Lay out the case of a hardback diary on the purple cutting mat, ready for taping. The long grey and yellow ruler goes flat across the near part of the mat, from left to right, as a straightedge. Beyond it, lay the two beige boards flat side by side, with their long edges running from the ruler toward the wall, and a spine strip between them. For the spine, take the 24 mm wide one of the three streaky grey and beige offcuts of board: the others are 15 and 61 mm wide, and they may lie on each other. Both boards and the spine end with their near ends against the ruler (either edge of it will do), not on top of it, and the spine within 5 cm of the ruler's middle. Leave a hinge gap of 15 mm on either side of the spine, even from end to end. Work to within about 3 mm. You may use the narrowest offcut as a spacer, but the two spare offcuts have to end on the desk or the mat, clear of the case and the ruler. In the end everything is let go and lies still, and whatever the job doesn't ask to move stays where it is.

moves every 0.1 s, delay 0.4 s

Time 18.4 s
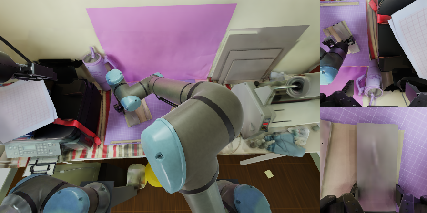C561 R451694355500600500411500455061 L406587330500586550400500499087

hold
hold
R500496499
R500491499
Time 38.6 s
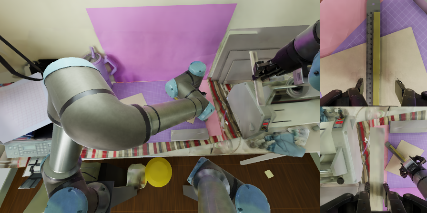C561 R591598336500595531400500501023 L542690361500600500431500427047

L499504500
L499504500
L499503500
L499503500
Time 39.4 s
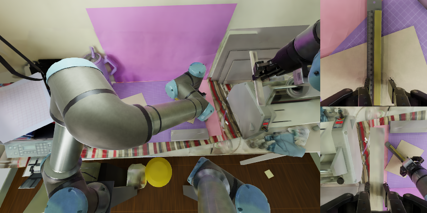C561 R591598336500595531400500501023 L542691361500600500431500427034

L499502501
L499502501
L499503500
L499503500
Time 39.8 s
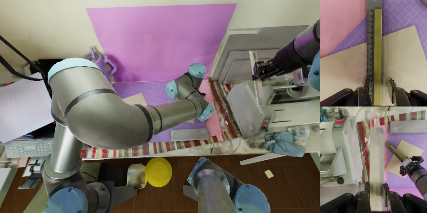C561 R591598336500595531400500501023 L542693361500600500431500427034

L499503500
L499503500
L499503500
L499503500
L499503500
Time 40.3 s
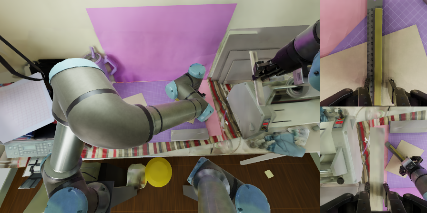C561 R591598336500595531400500501023 L543693361500600500431500427034

L499503500
L499503500
L499503500
L499503500
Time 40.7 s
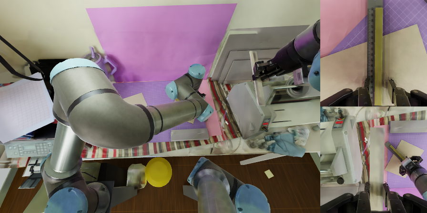C561 R591598336500595531400500501023 L543694361500600500431500427034

L500500500
hold
L500499500
hold
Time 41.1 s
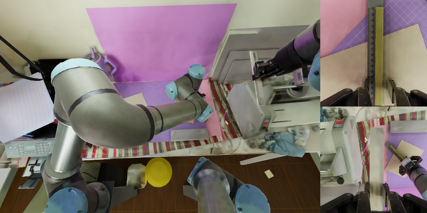C561 R591598336500595531400500501023 L543695362500600500431501427034

L499500500
L498501500
L498501499
L498501499
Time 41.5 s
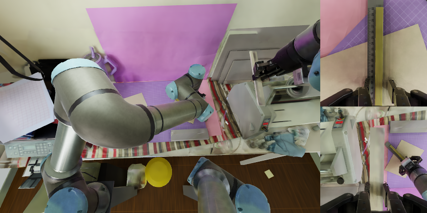C561 R591598336500595531400500501023 L543694362500600500431500427034

L498500499
hold
L498500499
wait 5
L500498501
L501496502
L501496502
L500498502
L499499501500500500466
L499499501500500500466
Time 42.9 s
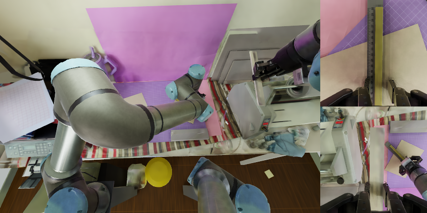C561 R591598336500595531400500501023 L543694362500600500431500427034

L500499500500500500466
L500499500500500500481
L500499500500500500487
L500499500500500500487
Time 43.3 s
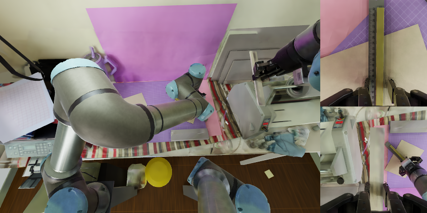C561 R591598336500595531400500501023 L543694362500600500431500427018

L500499500500500500487
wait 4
L501495500
L501490500
L500483500
L500480500
L500486500
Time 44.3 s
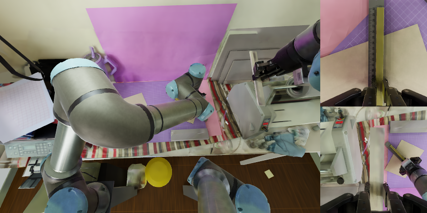C561 R591598336500595531400500501023 L543693362500600500431500427013

L500494500
hold
hold
hold
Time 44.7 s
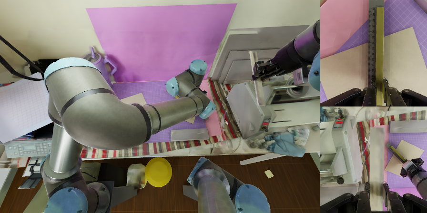C561 R591598336500595531400500501023 L543687362500600500431500427013

hold
L498501501500501500490
L491501502500504499490
L481502505500508497490
L471502506499512495490
L463502507499515494490
L457502506500518493490
L452502506501520492490
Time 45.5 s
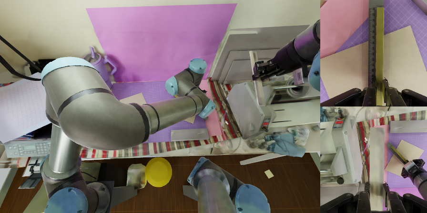C561 R591598336500595531400500501023 L540687363501600500428501431013

L449502504502521492490
L447502501503522492490
L447502498504522492490
L449501496505522492490
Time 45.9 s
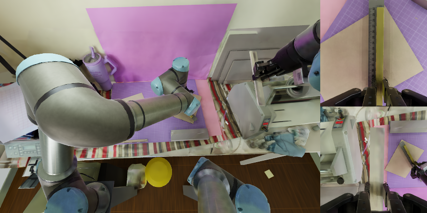C561 R591598336500595531400500501023 L525688365510600499415507448013

L454500495506520492490
L459499493506517493490
L466499493505514494490
L475499494504511496490
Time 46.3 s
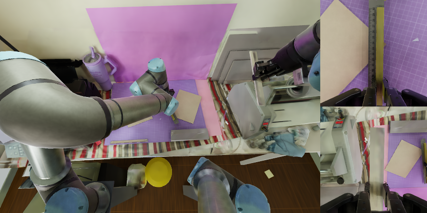C561 R591598336500595531400500501023 L506689365519598499405518473013

L485500496503507498490
L494500498501503499490
hold
hold
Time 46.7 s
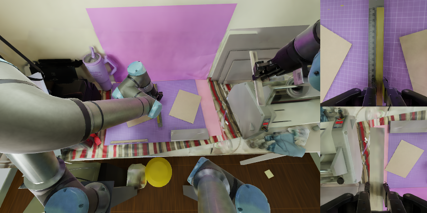C561 R591598336500595531400500501023 L493688363527596501404527493013

hold
hold
L500502501
L500504501
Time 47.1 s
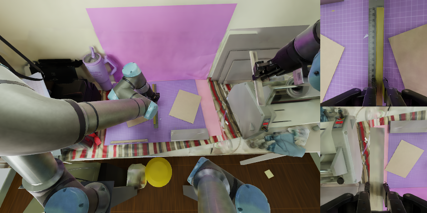C561 R591598336500595531400500501023 L491688362528596501404528496013

L500506500
L500505500
L500505500
L499505499
L499505499
L499505499
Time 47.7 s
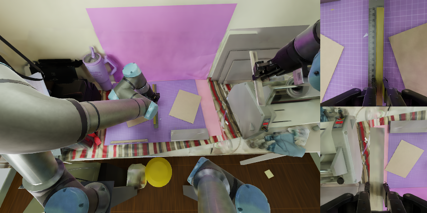C561 R591598336500595531400500501023 L492689363528596501404528496013

L500505500
L499504499
L499503499
L499503499
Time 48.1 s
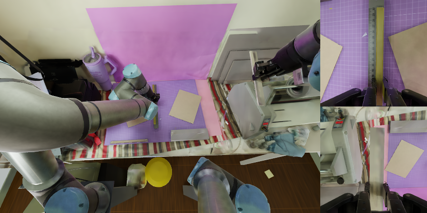C561 R591598336500595531400500501023 L492691363528596501404528496013

L500504500
L500504499
L500503499
L499503499
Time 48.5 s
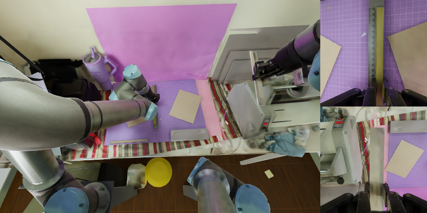C561 R591598336500595531400500501023 L492692363528596501404528496013

L499504499
L500504499
L500503499
L500502499
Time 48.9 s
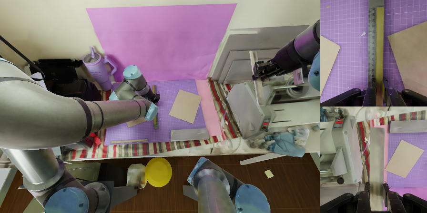C561 R591598336500595531400500501023 L492692363528596501404528496013

L500502500
hold
hold
hold
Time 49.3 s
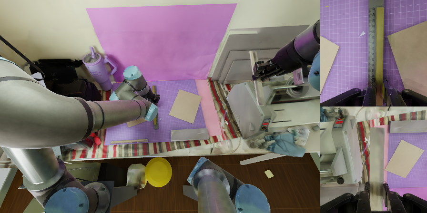C561 R591598336500595531400500501023 L492693363528596501404528496013

hold
L500501500
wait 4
L498500499
L496499499501500501490
L493499498
L491499498
L491499496
L489499496
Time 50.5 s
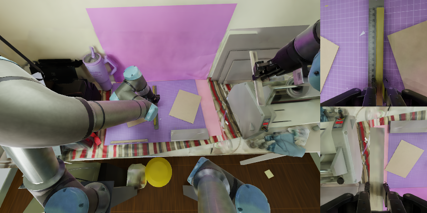C561 R591598336500595531400500501023 L491694363528596501404528496013

L488499495
L488499495
L488499494
L488499495
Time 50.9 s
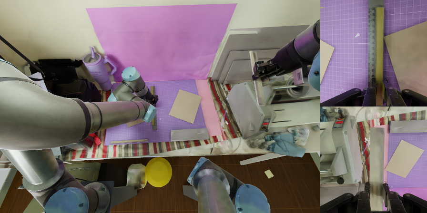C561 R591598336500595531400500501023 L488694361527596502404527496013

L488499495
L488499495
L488499495
L488499495
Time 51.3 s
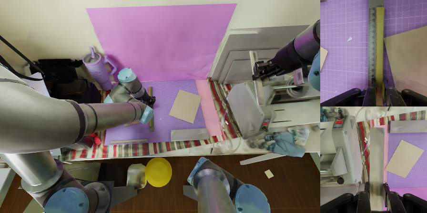C561 R591598336500595531400500501023 L484694359527596502404527496013

L488499495
L488499494
L488499495
L489499495
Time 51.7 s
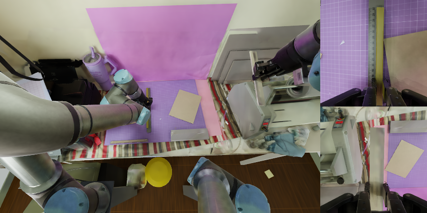C561 R591598336500595531400500501023 L480694358527596502404527496013

L492499497
L493499497
L492499497
L492499496
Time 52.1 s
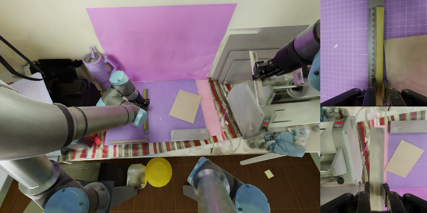C561 R591598336500595531400500501023 L476694356527596502404527496013

L492499497
L494499497
L493499498
L495499497
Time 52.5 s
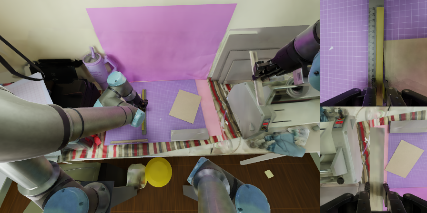C561 R591598336500595531400500501023 L473694354527596502404527496013

L496499499
L497499498
L496499499
L496499498
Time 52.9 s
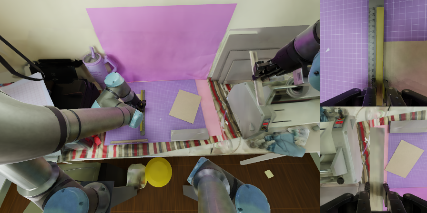C561 R591598336500595531400500501023 L471694354527596502404527496013

L496499499
L496499499
L496499499
L497499499
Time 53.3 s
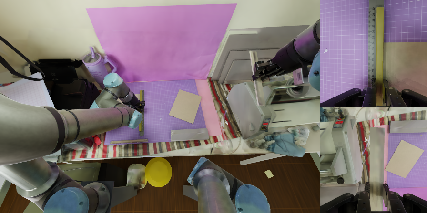C561 R591598336500595531400500501023 L470694353527596502404527496013

L498499499
L498499500
L497499500
L497499500
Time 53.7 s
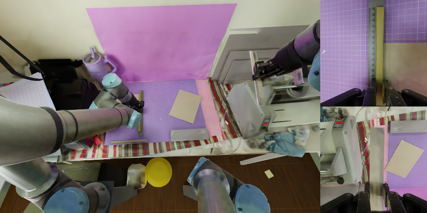C561 R591598336500595531400500501023 L469694352527596502404527496013

L497499499
L497499499
L497499499
L497499500
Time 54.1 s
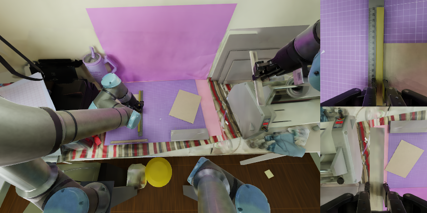C561 R591598336500595531400500501023 L468694352527596502404527496013

L497499500
L497499500
hold
hold
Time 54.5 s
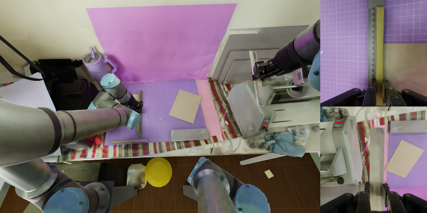C561 R591598336500595531400500501023 L467694352527596502404527496013

hold
hold
hold
hold
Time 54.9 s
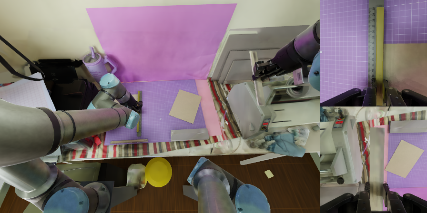C561 R591598336500595531400500501023 L466693352527596502404527496013

L502500500
L504499500
L506495500
L507490501
L506482502
L504478502
L502483501
L501492501
hold
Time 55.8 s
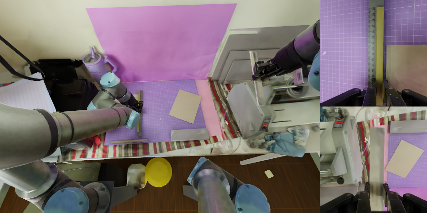C561 R591598336500595531400500501023 L468691352527596502404527496013

hold
L507499505
L524498514500503500490
L549498525500507500490
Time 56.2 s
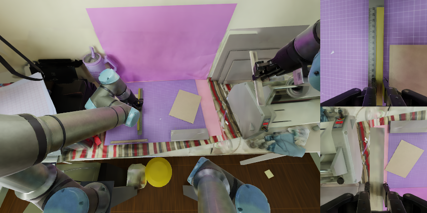C561 R591598336500595531400500501023 L468687352527596502404527496013

L575498534500511500490
L597499536500513499490
L614500534500515500490
L624503526500516500490
L629506516500516500490
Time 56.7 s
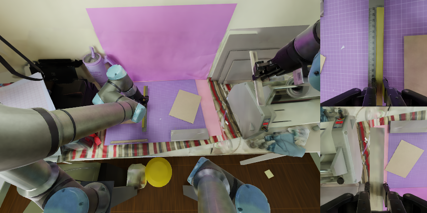C561 R591598336500595531400500501023 L483685359527596500404527503013

L625509504499515500490
L616510494499514500490
L599510487500513500490
L577509485500510500490
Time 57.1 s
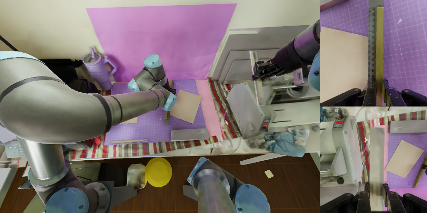C561 R591598336500595531400500501023 L527686370527596495406528521013

L547507488500506500490
L521504495
L504503498
L501501500
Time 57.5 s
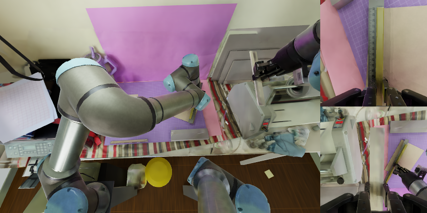C561 R591598336500595531400500501023 L564689366526596490411528536013

hold
hold
L500503500
L500504500
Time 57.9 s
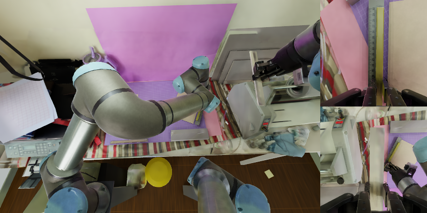C561 R591598336500595531400500501023 L569689364526596490412528538013

L501505500
L500505500
L500505500
L500504499
L500504499
L500504499
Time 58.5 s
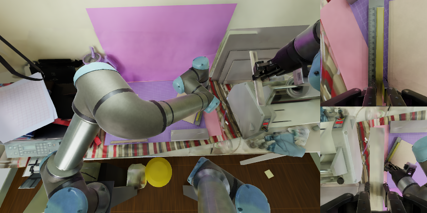C561 R591598336500595531400500501023 L569691364526596490412528538013

L500504500
L500503500
L499503500
L500503500
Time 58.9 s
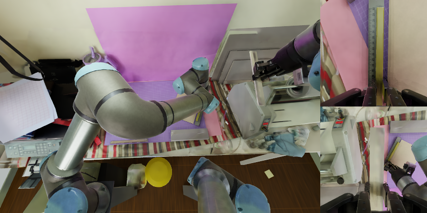C561 R591598336500595531400500501023 L569692364526596490412528538013

L500503500
L499504499
L500503500
L499504499
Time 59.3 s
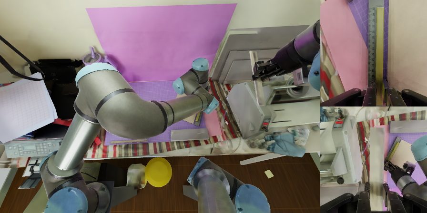C561 R591598336500595531400500501023 L569692364526596490412528538013

L500503500
hold
hold
hold
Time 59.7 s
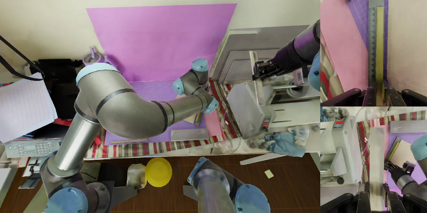C561 R591598336500595531400500501023 L569694364526596490412528538013

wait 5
L498500500
L497499500499501501490
L494499500499500501490
L491499500
L489500501500497500490
L487500501500496500490
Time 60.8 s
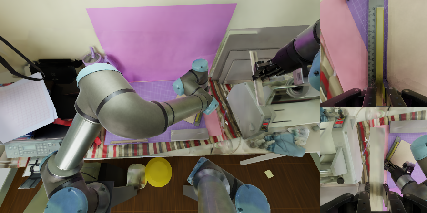C561 R591598336500595531400500501023 L569694364526596490412528538013

L486500502500494500490
L486499501500495500490
L500500500500500500490
L500500500
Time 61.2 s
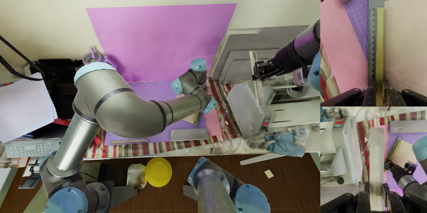C561 R591598336500595531400500501023 L566694364526596489411528536013

L514500500500503500490
L504501499
L504500500
hold
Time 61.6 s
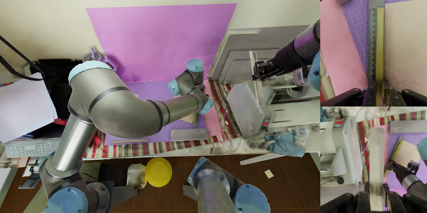C561 R591598336500595531400500501023 L566693364526596490411528536013

hold
L500499501
L500497501
L499498501
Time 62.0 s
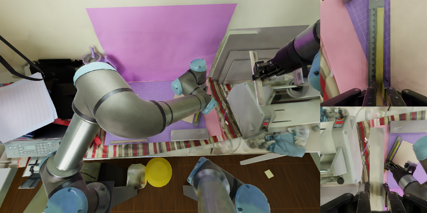C561 R591598336500595531400500501023 L567694364526596489411528535013

L497499501
L495499502500499500490
L493499502500498500490
L493499501
L493499501500497500490
L494499501
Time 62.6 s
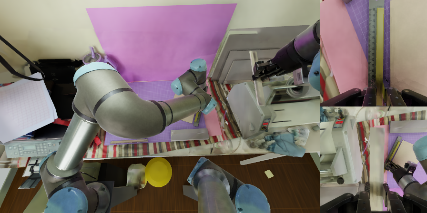C561 R591598336500595531400500501023 L566694364525596489411528535013

L494499501
L493499501500498500490
L491499501500497500490
L489499501500496500490
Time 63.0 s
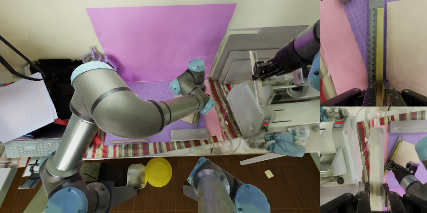C561 R591598336500595531400500501023 L564694364526596490409528532013

L488499501500496500490
L487499502500495500490
L486499502500495500490
L486499501500495500490
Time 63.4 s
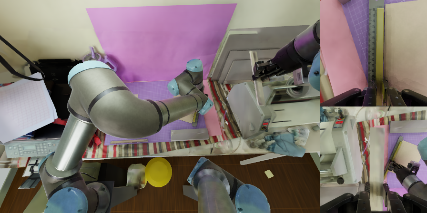C561 R591598336500595531400500501023 L562694365526596491409528530013

L486499501500496500490
L486499501500496500490
L486499502500495500490
L486499501500495500490
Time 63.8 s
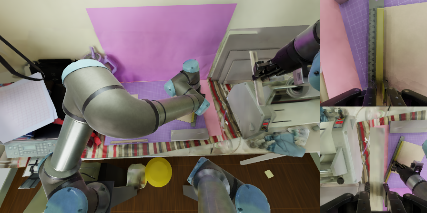C561 R591598336500595531400500501023 L557694365527596492407528524013

L486499502500495500490
L486499501500496500490
L486499502500495500490
L487499501500495500490
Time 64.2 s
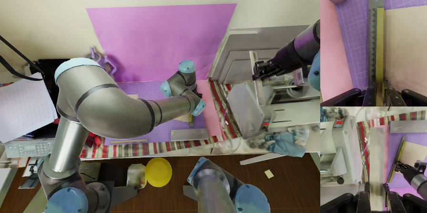C561 R591598336500595531400500501023 L553694365527596493406528519013

L486499501500495500490
L486499501500496500490
L486499501500496500490
L487499501500495500490
